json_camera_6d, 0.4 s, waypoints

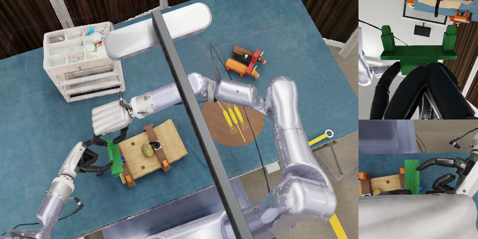R -198 67 1087, -6 80 60, -95 13 -28, 23, tips -13 98 111, -31 114 141, -31 74 86, -43 74 67, -58 71 57. L -207 103 1115, 96 -22 15, -27 -83 50, 55, tips 24 88 127, 45 131 145, 34 77 77, 47 83 63, 62 81 51. Camera 1262, 0 -35 -94
{"right": {"position": [-0.198, 0.067, 1.087], "rotation": [0.299, 0.590, -0.750, -0.952, 0.132, -0.276], "gripper": 0.023, "thumb": [-0.013, 0.098, 0.111], "index": [-0.031, 0.114, 0.141], "middle": [-0.031, 0.074, 0.086], "ring": [-0.043, 0.074, 0.067], "little": [-0.058, 0.071, 0.057]}, "left": {"position": [-0.207, 0.103, 1.115], "rotation": [-0.015, 0.521, 0.854, -0.265, -0.825, 0.499], "gripper": 0.055, "thumb": [0.024, 0.088, 0.127], "index": [0.045, 0.131, 0.145], "middle": [0.034, 0.077, 0.077], "ring": [0.047, 0.083, 0.063], "little": [0.062, 0.081, 0.051]}}

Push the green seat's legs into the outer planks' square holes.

{"right": {"position": [-0.199, 0.092, 1.105], "rotation": [0.306, 0.593, -0.745, -0.948, 0.120, -0.294], "gripper": 0.028, "thumb": [-0.012, 0.098, 0.110], "index": [-0.031, 0.114, 0.140], "middle": [-0.031, 0.074, 0.086], "ring": [-0.043, 0.074, 0.067], "little": [-0.058, 0.071, 0.057]}, "left": {"position": [-0.207, 0.102, 1.114], "rotation": [-0.015, 0.518, 0.855, -0.268, -0.826, 0.496], "gripper": 0.011, "thumb": [0.024, 0.088, 0.127], "index": [0.045, 0.130, 0.145], "middle": [0.034, 0.077, 0.077], "ring": [0.047, 0.083, 0.063], "little": [0.062, 0.081, 0.051]}}
